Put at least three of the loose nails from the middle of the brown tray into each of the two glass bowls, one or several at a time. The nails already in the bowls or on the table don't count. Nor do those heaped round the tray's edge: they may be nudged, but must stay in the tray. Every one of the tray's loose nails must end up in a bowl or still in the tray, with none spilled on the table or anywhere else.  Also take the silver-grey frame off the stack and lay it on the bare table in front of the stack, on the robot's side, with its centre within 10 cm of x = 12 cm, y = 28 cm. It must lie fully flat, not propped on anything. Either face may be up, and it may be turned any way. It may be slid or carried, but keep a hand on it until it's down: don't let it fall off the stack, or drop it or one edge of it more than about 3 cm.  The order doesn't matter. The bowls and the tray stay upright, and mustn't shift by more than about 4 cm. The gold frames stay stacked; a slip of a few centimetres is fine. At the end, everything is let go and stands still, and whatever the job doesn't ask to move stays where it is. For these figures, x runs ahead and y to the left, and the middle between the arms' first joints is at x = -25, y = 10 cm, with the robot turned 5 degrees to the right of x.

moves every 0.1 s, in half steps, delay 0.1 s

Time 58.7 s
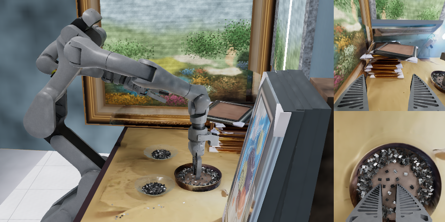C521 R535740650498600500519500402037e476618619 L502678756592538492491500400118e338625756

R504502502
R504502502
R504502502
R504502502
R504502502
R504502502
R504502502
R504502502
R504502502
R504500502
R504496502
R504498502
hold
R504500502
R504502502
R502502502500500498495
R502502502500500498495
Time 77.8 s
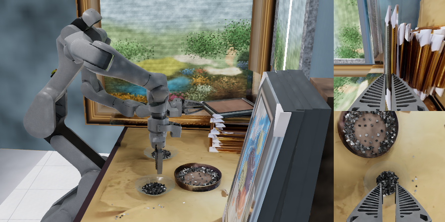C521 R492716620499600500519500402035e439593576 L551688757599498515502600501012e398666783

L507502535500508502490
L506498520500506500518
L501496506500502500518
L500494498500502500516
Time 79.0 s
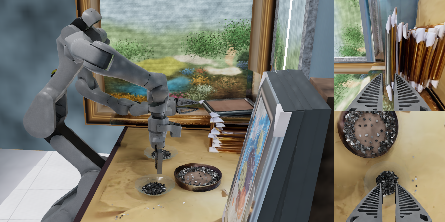C521 R492716620499600500519500402035e439593576 L542688756599499517501600502027e392664784

L502496476500492500500
L503496470502492500500
L505496469500492498500
L506496477500494498500
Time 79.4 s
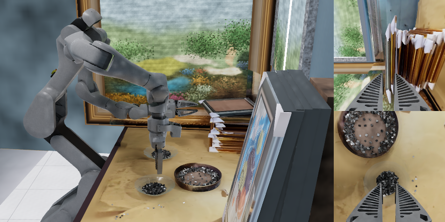C521 R492716620499600500519500402035e439593576 L542688751597499523500600501027e393668775

L505494486
L505494488500496500500
L503496486
L503496486
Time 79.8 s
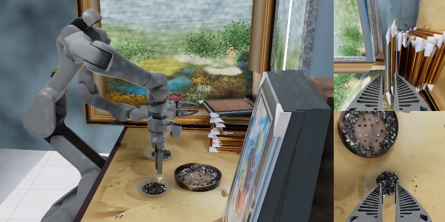C521 R492716620499600500519500402035e439593576 L542688748597499525501600501027e395670770

L503496488502498498500
L503496488
L503494486500496498500
L503492488
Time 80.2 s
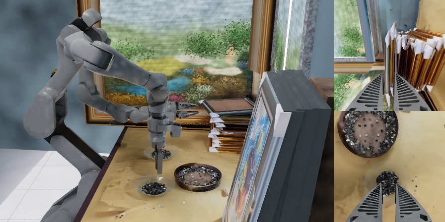C521 R492716620499600500519500402035e439593576 L542689745596499527501600501027e397670767

L503494492
L502494498
L502494498
L502494498
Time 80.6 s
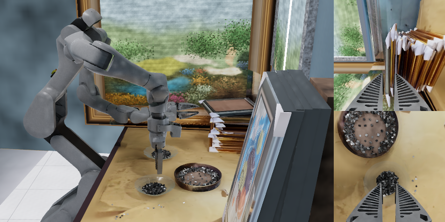C521 R492716620499600500519500402035e439593576 L543688744596499528501600501027e397671765

L502494498
L502496498
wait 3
L518498500500492500500
L536496499500482502500
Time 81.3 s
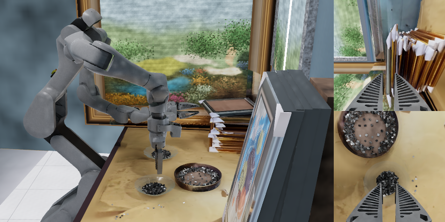C521 R492716620499600500519500402035e439593576 L543688744596498529501600501027e399671764

L542496498500486500500
L540496500
L535500507
L535502505
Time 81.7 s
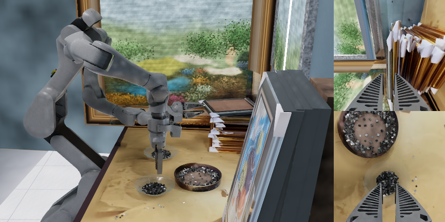C521 R492716620499600500519500402035e439593576 L550687744593497536502600503027e407672757

L532506503
L530506503
L518504502501502488487
L506502499504502474487
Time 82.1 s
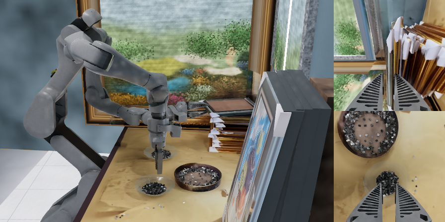C521 R492716620499600500519500402035e439593576 L556687746593496536504600503024e411673756

L500498496505500469493
L501492494503500470500
L503488494503502470487
L505488493503502472487
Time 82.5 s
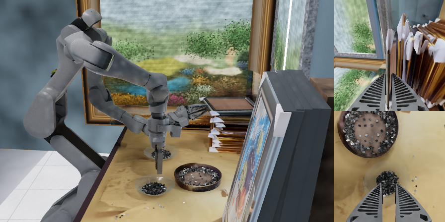C521 R492716620499600500519500402035e439593576 L555685746590474535525597507012e415673753

L506484495502502480490
L506478495501502486490
L504470498501500492490
L502464500
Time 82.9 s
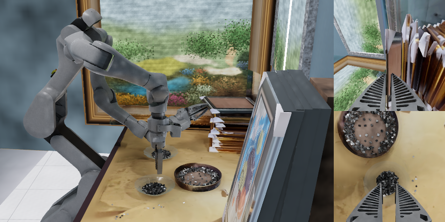C521 R492716620499600500519500402035e439593576 L555683745586463534536593508011e421672752

L500450500
L498444502
L498462502
L498482502
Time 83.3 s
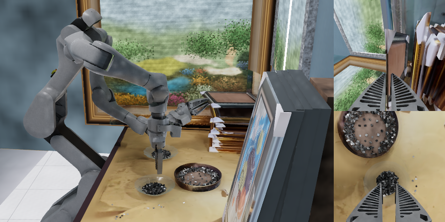C521 R492716620499600500519500402035e439593576 L556675745586463534537593508011e419672752

L498496502
L498494500
L500494500
L500492500
L500494500
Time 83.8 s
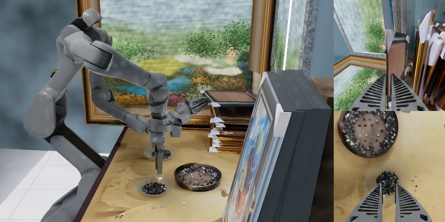C521 R492716620499600500519500402035e439593576 L556674745586462534537593509011e418672753

hold
hold
hold
L476496504500502500490
L453494508498506502490
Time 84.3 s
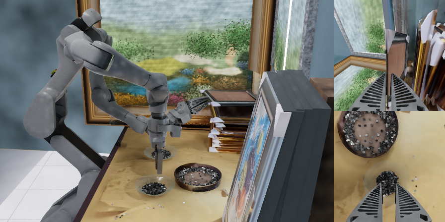C521 R492716620499600500519500402035e439593576 L555673746586462534538592509011e417672754

L435498514498508504490
L427500515500508504490
L423500515501506506490
L453502508500504504490
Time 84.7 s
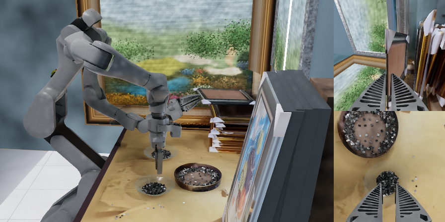C521 R492716620499600500519500402035e439593576 L543671748588463530536593507011e404672760

L453502508500504504490
L439496512500506504490
L427496513498508504490
L453502508498506504490
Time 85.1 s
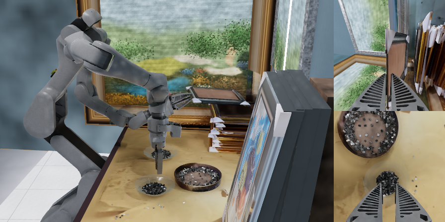C521 R492716620499600500519500402035e439593576 L532670750590465528535594506011e392669766

L453502508500506504490
L439500512500506504490
L425498515498508504490
L453502510498504504490
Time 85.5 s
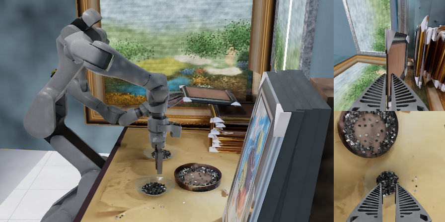C521 R492716620499600500519500402035e439593576 L521669752591467524533594504011e381664773

L453502510498504504490e449468517
L439498513498506504490
L425494515500508504490
L451500510500504504490
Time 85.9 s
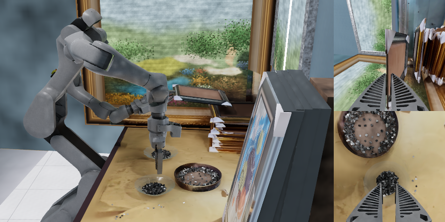C521 R492716620499600500519500402035e439593576 L510668754593469520532595503011e370657778

L453504510498504504490
L439498513498506504490
L427498517498508504490
L453502510498504504490e459456510
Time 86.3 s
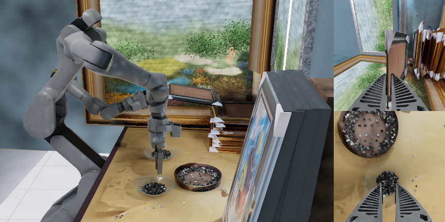C521 R492716620499600500519500402035e439593576 L499666756594470517530595502011e362648783

L453502510498504504490e458454506
L437498514498506504490
L425500515499508506490
L453504510499504506490
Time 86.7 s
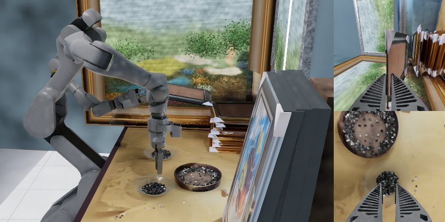C521 R492716620499600500519500402035e439593576 L487666759595472513528596500011e354639786

L461526510499504506490e476468496
L455544512499504506490e477472492
L449556513499504510490
L473564510499502510490
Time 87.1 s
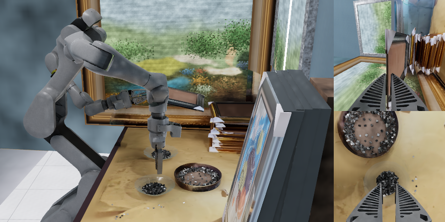C521 R492716620499600500519500402035e439593576 L479671760596475509525597499011e350632787

L492574505501500510490
L504576504501498508490e503530470
L504546504e495518468
L506548503498498504490
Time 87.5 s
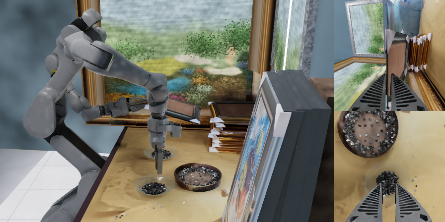C521 R492716620499600500519500402035e439593576 L476684761598481509519598500011e351634786

L506564501499500506490
L508576503499500508490
L507546505e504520476
L506548503498498504490e503520472
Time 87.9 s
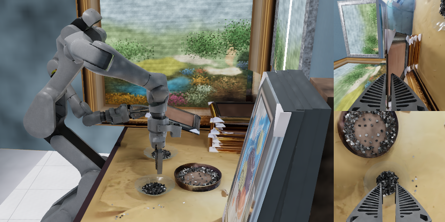C521 R492716620499600500519500402035e439593576 L477695760599485508515599500011e353639783

L506566501499498506490
L506552501
L508538503501498506490
L507542505499498508490
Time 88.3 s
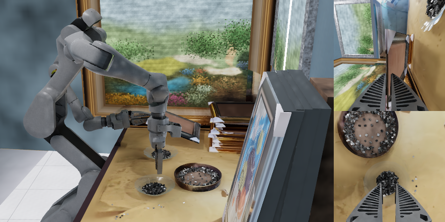C521 R492716620499600500519500402035e439593576 L478705760599489508511599501011e355643779

L501552506499498516490e491498485
L496552504500498522490e481486486
L492530503499498516490
L490530505502498518514
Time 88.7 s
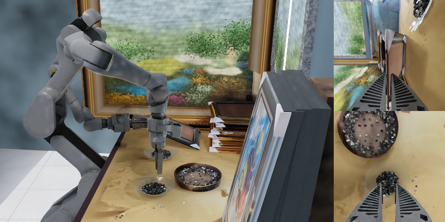C521 R492716620499600500519500402035e439593576 L479713760600498508501600501010e354643777

L490534505502498522508
L488532505502498522506
L490524505501500516500
L492520505501500514500
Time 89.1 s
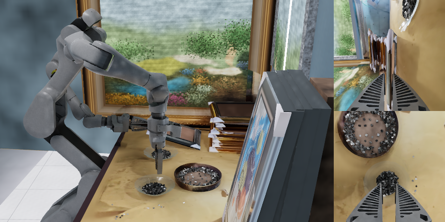C521 R492716620499600500519500402035e439593576 L478719760599510509490599502018e351640778

L494518505501500512500
L494516505501498510500
L494516503501498510500
L494516503501498510500
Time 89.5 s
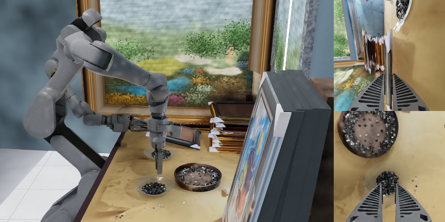C521 R492716620499600500519500402035e439593576 L477722760598518509481598503018e350638779

L494516505501498510500
L496512504499500508500
L496506504
L496506502
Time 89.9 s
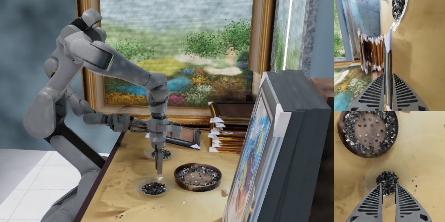C521 R492716620499600500519500402035e439593576 L477724760597523509477597504018e349636779

L496508502e495498492
L496508502
L496508502
L498506502
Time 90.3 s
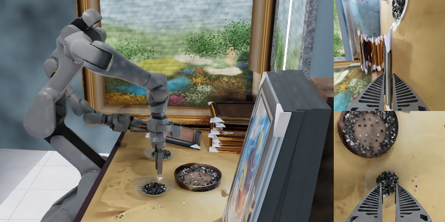C521 R492716620499600500519500402035e439593576 L477724761597523509476597503018e349636778

L498504502
hold
hold
hold
L500512500501498508505
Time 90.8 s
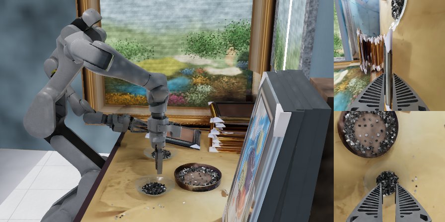C521 R492716620499600500519500402035e439593576 L477724761597524509476597503018e349636778

L500522500501498514505
L502520500503500514500
L502518502503500514500
L502510500503500508500
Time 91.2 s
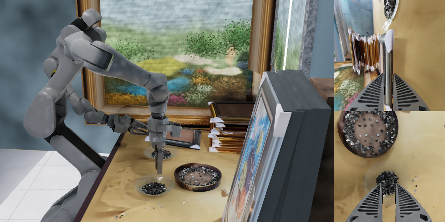C521 R492716620499600500519500402035e439593576 L476730761594533510466594503021e348635778

L504506500503500506507
L504510500503502508507
L506508499503502508500
L506502499
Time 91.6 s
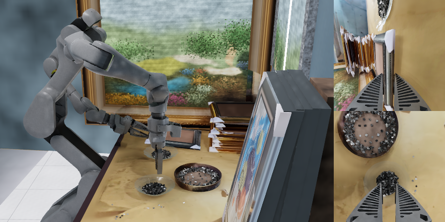C521 R492716620499600500519500402035e439593576 L476733761592538510461592504027e348635778

L504502502502500504500
L504504500501500506500
L506504499501500506500
L506504499503500506500
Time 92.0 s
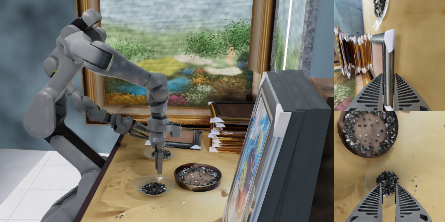C521 R492716620499600500519500402035e439593576 L476735761590543510456590505027e348635779

L506500501
L506494501
L506494499
L504494500
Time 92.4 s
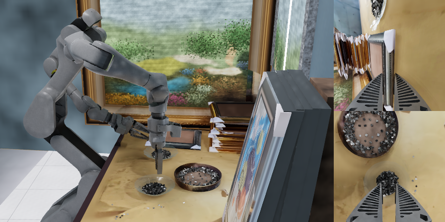C521 R492716620499600500519500402035e439593576 L477736761588546510454589505027e348635779

L504494502
L504496502
L504496500
L502498500
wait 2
L490498501
L478498502
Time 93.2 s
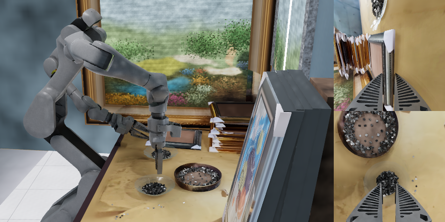C521 R492716620499600500519500402035e439593576 L477735761589545510455589506027e348635779

L466502503
L464506503
L464500503
L468490503
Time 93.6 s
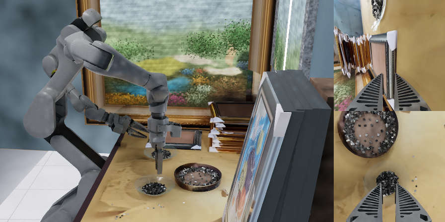C521 R492716620499600500519500402035e439593576 L473734761589544510456589506027e347633779

L476462502
L482440502
L486440501
L486450501
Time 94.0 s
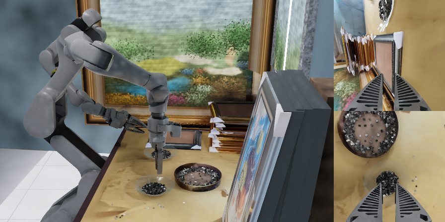C521 R492716620499600500519500402035e439593576 L469725762589544510455589506027e343625780

L488474501
L490496501
L494504501
L496504500
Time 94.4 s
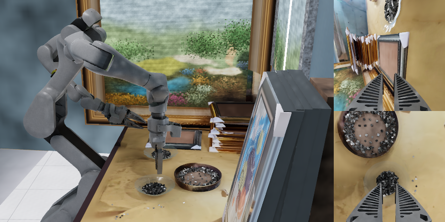C521 R492716620499600500519500402035e439593576 L468720762589544510455589506027e341620781

L496504500
L496504500
L498504500
L498502500
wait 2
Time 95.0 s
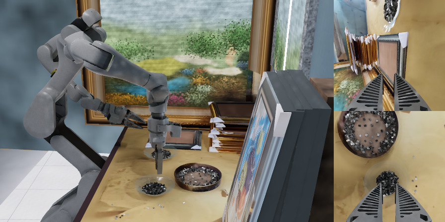C521 R492716620499600500519500402035e439593576 L468720762589545510455589506027e341620781

hold
hold
hold
hold
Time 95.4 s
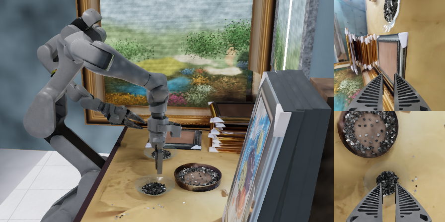C521 R492716620499600500519500402035e439593576 L468720762589545510455589506027e341620781

hold
hold
hold
hold
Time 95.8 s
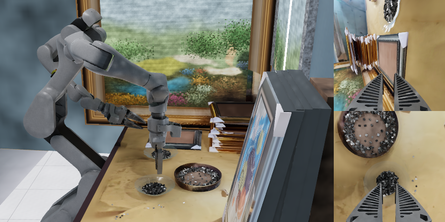C521 R492716620499600500519500402035e439593576 L468720762589545510455589506027e341620781

done
